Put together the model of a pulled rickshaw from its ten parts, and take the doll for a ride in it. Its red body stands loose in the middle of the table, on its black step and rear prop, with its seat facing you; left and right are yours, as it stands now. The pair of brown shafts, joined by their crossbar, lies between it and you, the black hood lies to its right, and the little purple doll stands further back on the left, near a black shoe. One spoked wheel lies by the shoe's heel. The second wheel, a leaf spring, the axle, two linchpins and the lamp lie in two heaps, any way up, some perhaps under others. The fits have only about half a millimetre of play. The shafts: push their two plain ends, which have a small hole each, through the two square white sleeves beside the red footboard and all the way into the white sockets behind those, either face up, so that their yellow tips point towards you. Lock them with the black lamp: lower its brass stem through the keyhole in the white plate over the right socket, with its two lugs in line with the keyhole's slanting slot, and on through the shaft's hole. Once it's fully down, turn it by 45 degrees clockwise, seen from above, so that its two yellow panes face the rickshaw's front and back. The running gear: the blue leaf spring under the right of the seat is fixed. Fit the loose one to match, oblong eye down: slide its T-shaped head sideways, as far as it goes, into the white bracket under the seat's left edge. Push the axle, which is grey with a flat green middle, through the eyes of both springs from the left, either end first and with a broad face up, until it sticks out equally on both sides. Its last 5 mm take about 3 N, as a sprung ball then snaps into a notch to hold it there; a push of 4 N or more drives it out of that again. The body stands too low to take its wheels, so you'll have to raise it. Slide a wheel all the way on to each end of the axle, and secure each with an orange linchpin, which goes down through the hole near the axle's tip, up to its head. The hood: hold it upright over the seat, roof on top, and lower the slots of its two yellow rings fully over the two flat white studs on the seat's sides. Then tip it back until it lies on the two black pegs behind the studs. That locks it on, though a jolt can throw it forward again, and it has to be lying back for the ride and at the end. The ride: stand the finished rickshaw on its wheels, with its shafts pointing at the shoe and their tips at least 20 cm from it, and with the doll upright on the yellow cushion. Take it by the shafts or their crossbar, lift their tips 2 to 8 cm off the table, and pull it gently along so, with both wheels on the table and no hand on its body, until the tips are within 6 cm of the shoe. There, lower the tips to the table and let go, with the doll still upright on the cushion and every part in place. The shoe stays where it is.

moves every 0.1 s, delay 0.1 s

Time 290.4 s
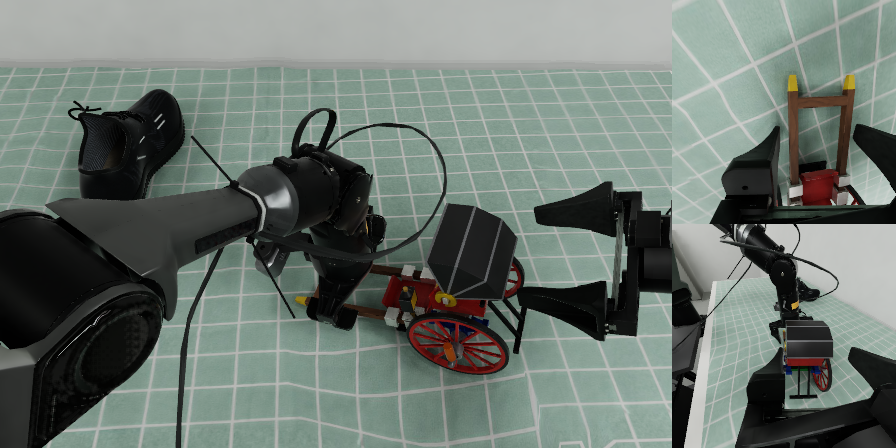C551 R547600323415540535537499593093 L508642338514598513532483593090

L500501500500500500495
L500501500500500500495
L499500500500500500495
L499500500500500500495
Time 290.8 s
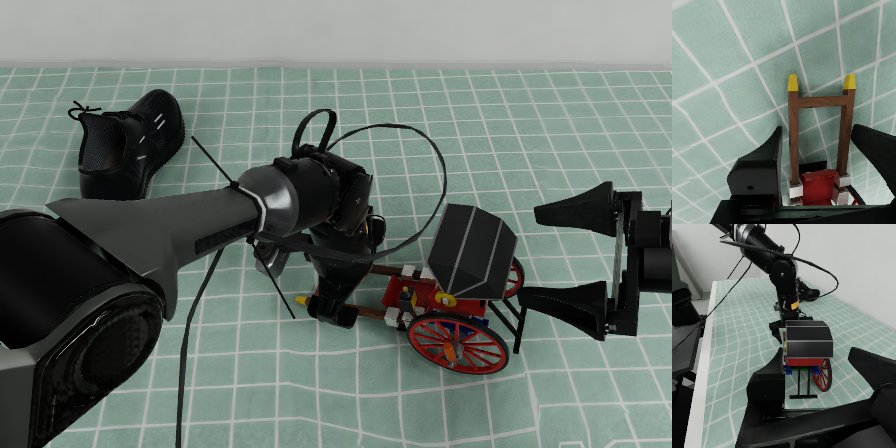C551 R547600323415540535537499593093 L508642338514598513532483593083

L499500500500500500495
L500500500500500500495
L500500501500500500495
L500499501500500500495
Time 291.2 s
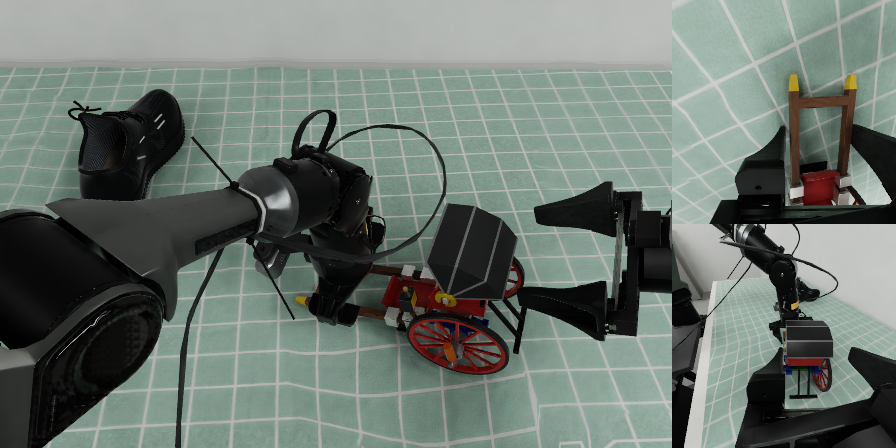C551 R547600323415540535537499593093 L508642338514598513532483593076

L499500500500500500495
L499500500499500500495
L499500500499500500495
L499500500499500500495
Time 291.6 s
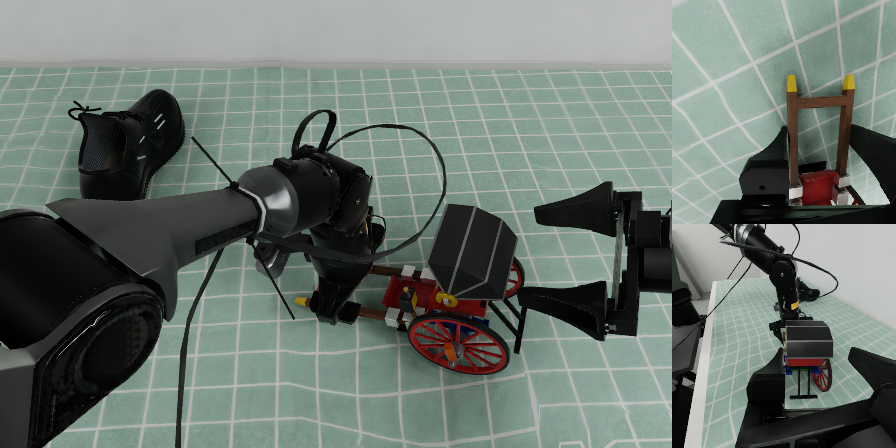C551 R547600323415540535537499593093 L508642338515598513532482593073

L500500500500500500508
hold
hold
hold
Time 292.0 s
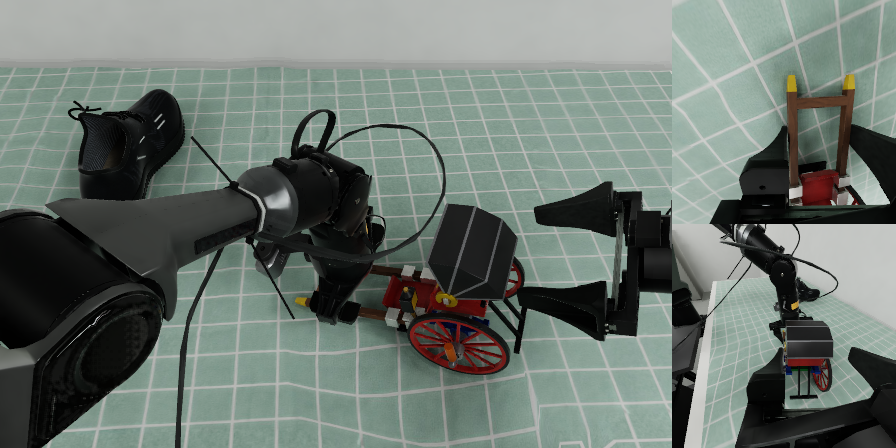C551 R547600323415540535537499593093 L508642338515598513532483593073

R489504505498500496500
R479509509497501495500
R483507508498501496500
R492503507
R499501506
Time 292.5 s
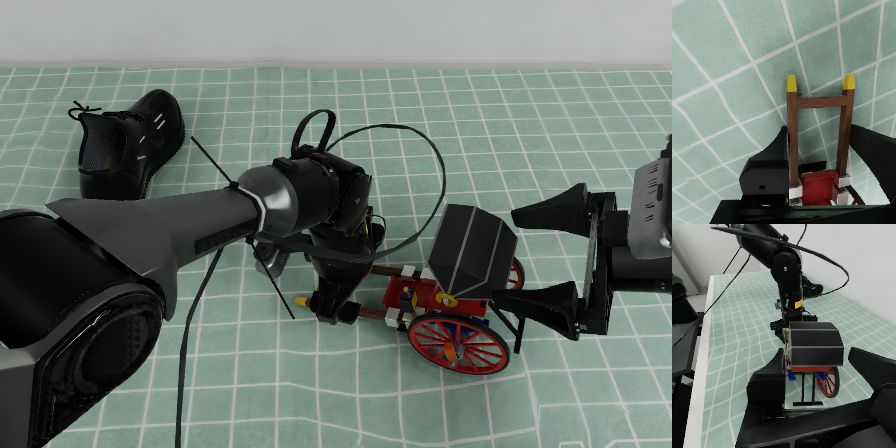C551 R542602324417545534537499593093 L508642338515598513532483593073

R499500505
R500500505
R500500505
R500500504
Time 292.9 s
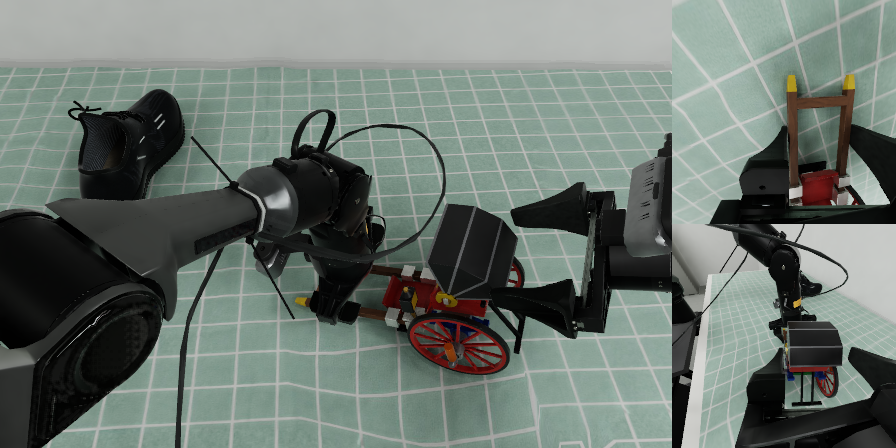C551 R542603324418545534538499592093 L508642338515598513532483593073

R500500502
hold
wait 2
R494502503500500500506
R489505505499499499506
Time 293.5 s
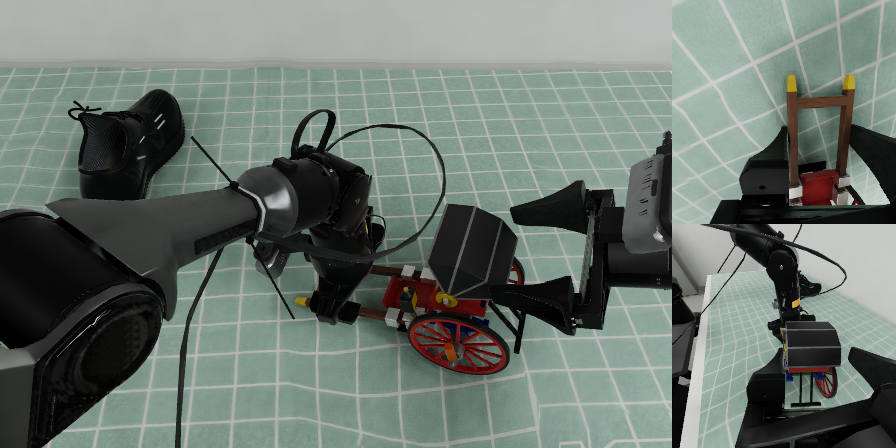C551 R542603325418545535538499592093 L508642338515598513532483593073

R490504504
R491505504
R491505504
R490505504
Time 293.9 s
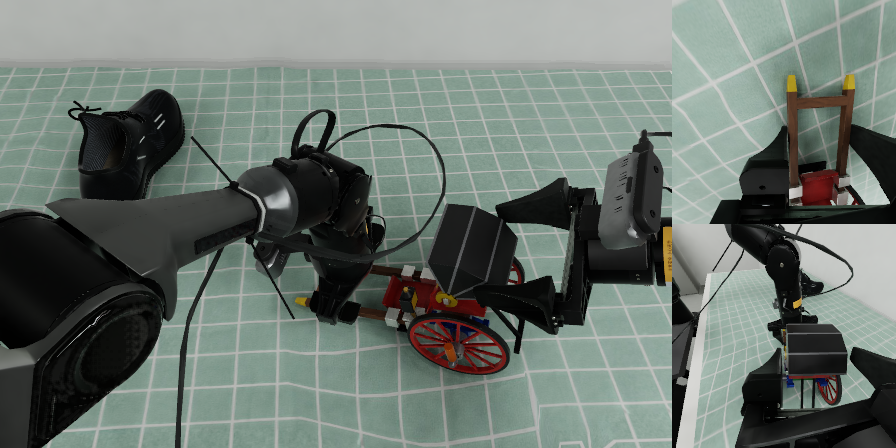C551 R539604327418546533538500593098 L508642338515598513532483593073

R493503503
R494502503
R494502503
R493503503500499499500
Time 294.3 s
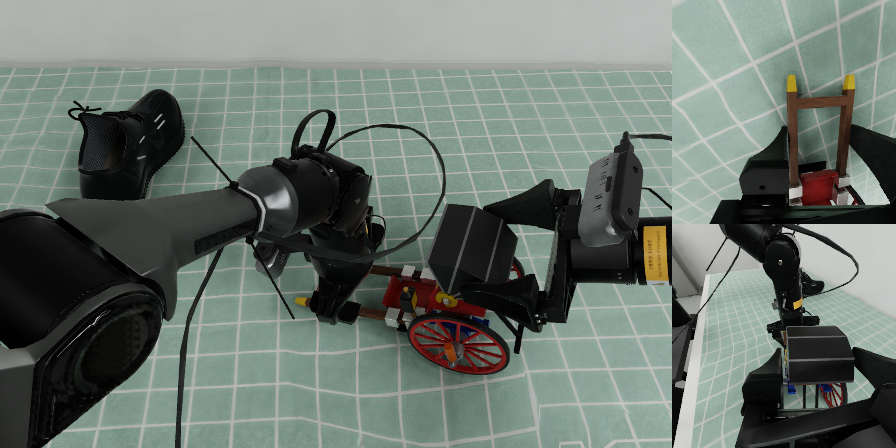C551 R536606328418546533538501592098 L508642338515598513532483593073

R492503503
R494503502
R497502501
hold
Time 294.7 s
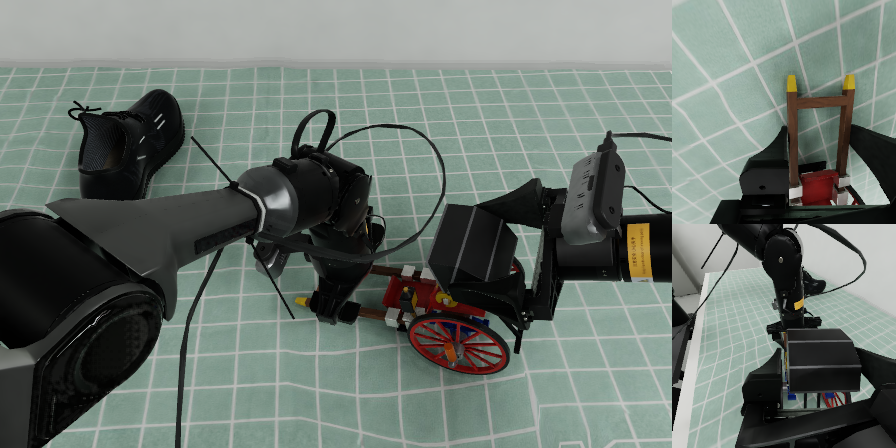C551 R534607329418547533538501593098 L508642338515598513532483593073

hold
hold
R499499500500499500495
R499500500500499500495
R500500499500500500495
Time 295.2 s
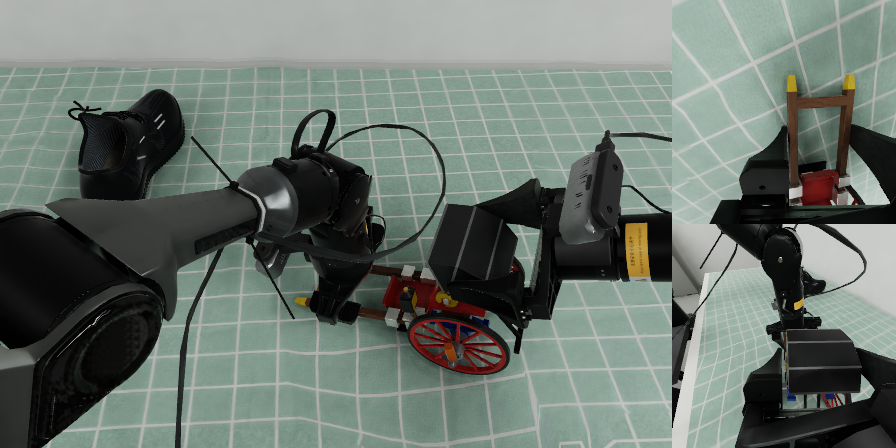C551 R534607329418547533538501593097 L508642338515598513532483593073

R500501498500499500495
R500500498500499500495
R500500498500500500495
R500500498500500500495
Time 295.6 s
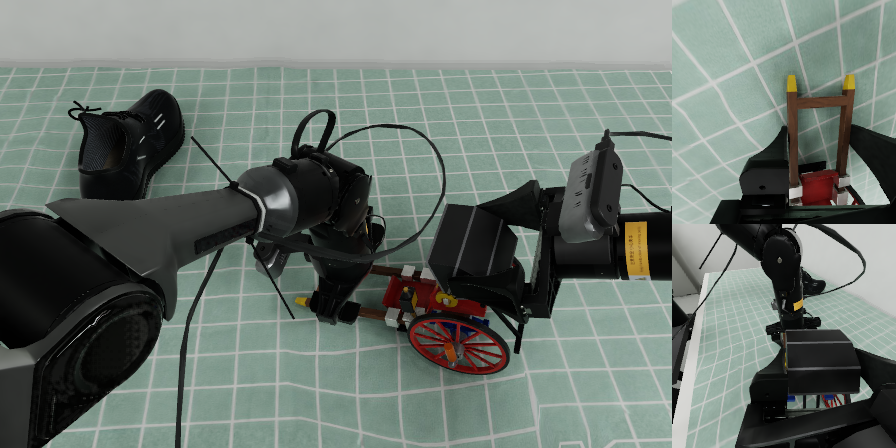C551 R534607329418547533538501593088 L508642338515598513532483593073

R500500499500500500495
R500500499500500500495
R500500499500500500495
R500500499500500500495
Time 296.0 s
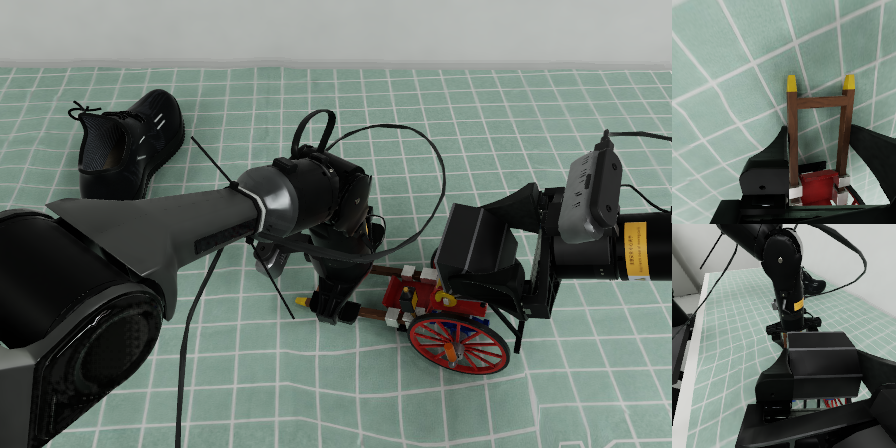C551 R534607329418547533537501593081 L508642338515598513531483593073

R500500499500500500495
R500500499500500500495
R500500500500500500495
R500500500500500500509
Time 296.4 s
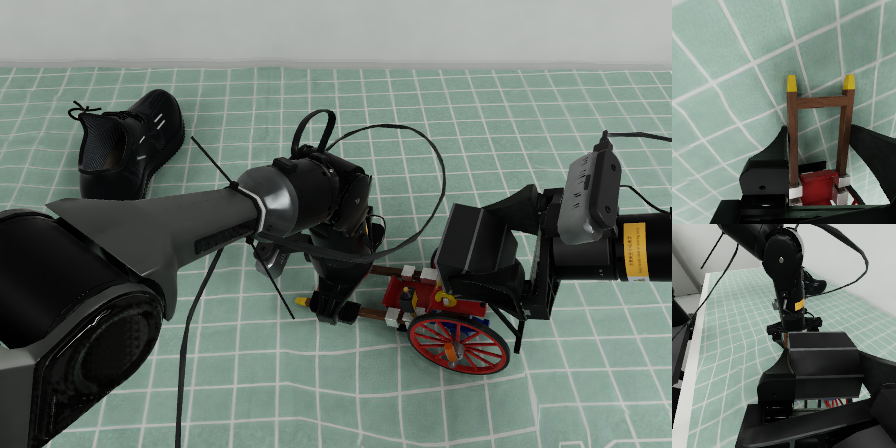C551 R533607329418547532537501593080 L508642338515598513531483593073

hold
hold
hold
R502501499502500505500
R504501498504500510500
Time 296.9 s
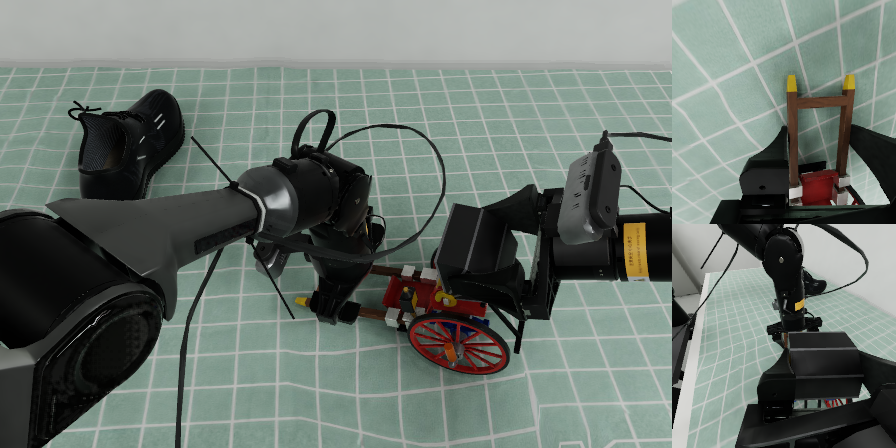C551 R534607329418546533537501593080 L508642338515598513531483593073

R505501497505499514500
R505502497505499515500
R504502498503499511500
R502502499501500506500
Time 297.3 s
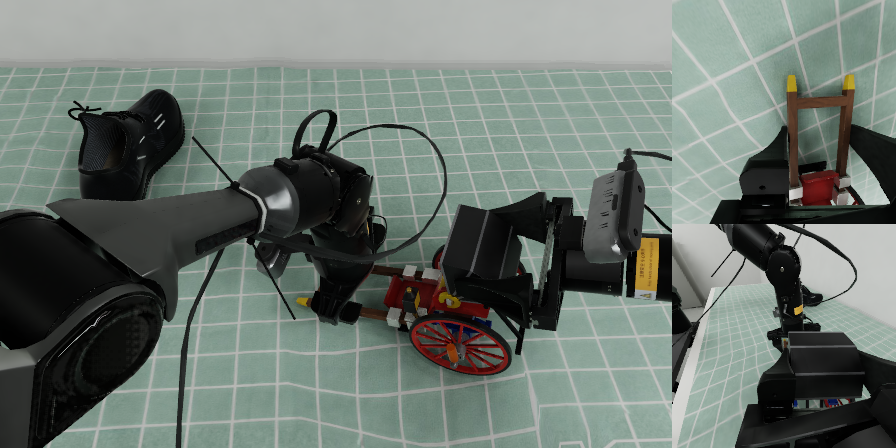C551 R535606328413535535537500593080 L508642338515598513532482593073

R501503500
R501503500
R501503500
R501503500
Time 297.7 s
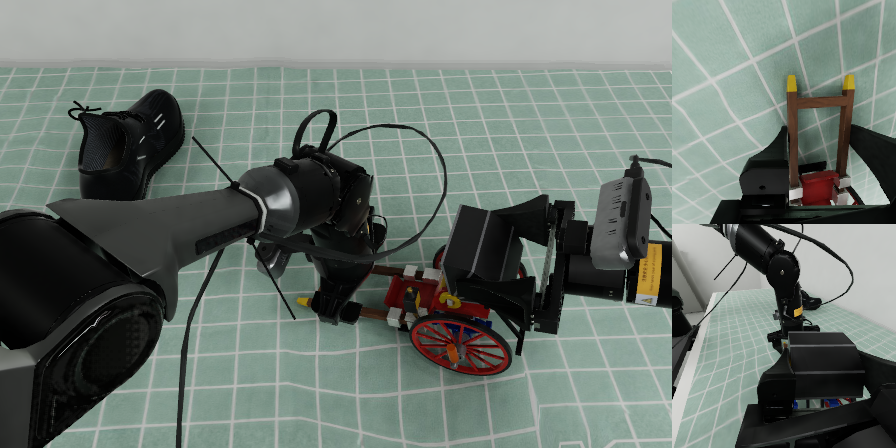C551 R535606328412530536537500593080 L508642338515598513532482593073

R501503500
R501503500
R501503500
R501503500
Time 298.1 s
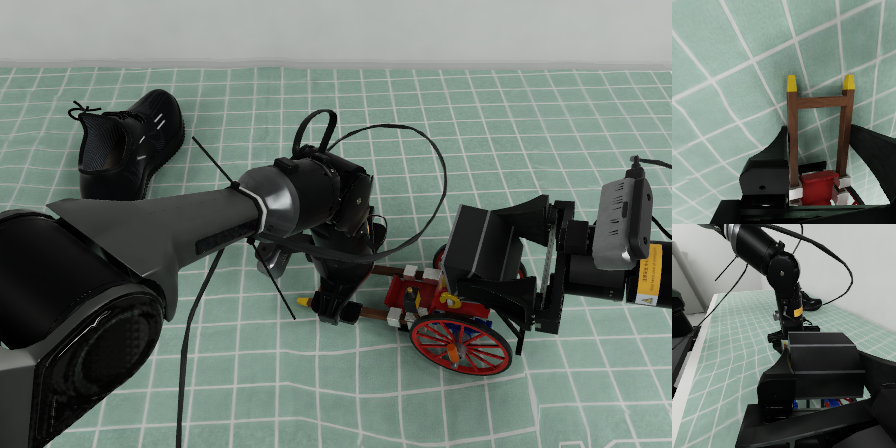C551 R535606328411529535537500593080 L508642338515598513531482593073

R501503500
R501502500
R501502500
R501502500
R501502500
R501502500
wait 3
R499500500500500500514
R498498501
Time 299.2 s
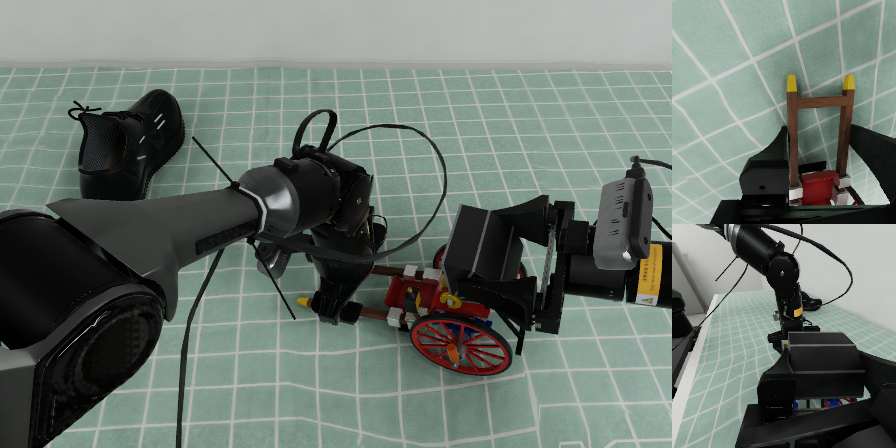C551 R535607328411529535537501593083 L508642338515598513531483593073

R498496501501500500513
R497492502503500501507
R497491502503499501500
R497491502504499501500
